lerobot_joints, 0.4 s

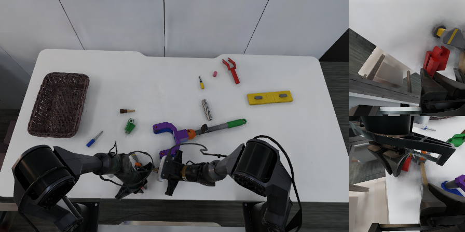R joints 59 118 -32 -14 -36 -2, 153 43 24, 17 68 -71, 97 -25 -1, 9. L joints -46 100 -25 -48 24 -46, 91 111 28, -21 -24 -95, 71 -70 2, 10. Camera -9 15 903, 41 -3 -91, -1 -100 3
{"right_j1.pos": 59.5, "right_j2.pos": 117.8, "right_j3.pos": -31.8, "right_j4.pos": -14.4, "right_j5.pos": -35.7, "right_j6.pos": -1.8, "right_grip.pos": 10, "left_j1.pos": -46.1, "left_j2.pos": 100.3, "left_j3.pos": -25.3, "left_j4.pos": -48.3, "left_j5.pos": 23.8, "left_j6.pos": -45.8, "left_grip.pos": 10}

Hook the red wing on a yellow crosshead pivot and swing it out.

{"right_j1.pos": 59.5, "right_j2.pos": 117.8, "right_j3.pos": -31.8, "right_j4.pos": -14.4, "right_j5.pos": -35.7, "right_j6.pos": -1.8, "right_grip.pos": 0, "left_j1.pos": -45.8, "left_j2.pos": 100.6, "left_j3.pos": -24.6, "left_j4.pos": -48.4, "left_j5.pos": 23.2, "left_j6.pos": -45.4, "left_grip.pos": 0}
